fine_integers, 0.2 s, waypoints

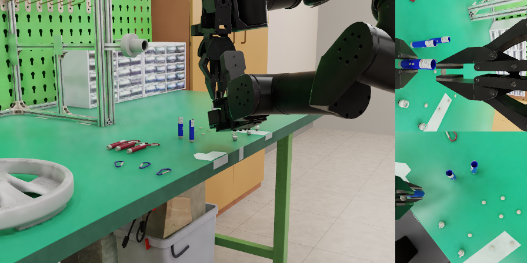R 410 58 131, 0 -1 -100, -62 -78 0, 7. L 406 72 62, 73 -59 -35, -63 -78 0, 13. Camera -173 1087 297, 51 -83 -22, -85 -53 0
40953,5804,13053,29601,-10387,54,750,40588,7167,6155,21727,-7725,15168,1257

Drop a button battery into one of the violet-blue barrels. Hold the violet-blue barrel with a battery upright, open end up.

40938,6401,13140,29646,-10393,39,0,40602,7176,6132,21697,-7731,15183,0
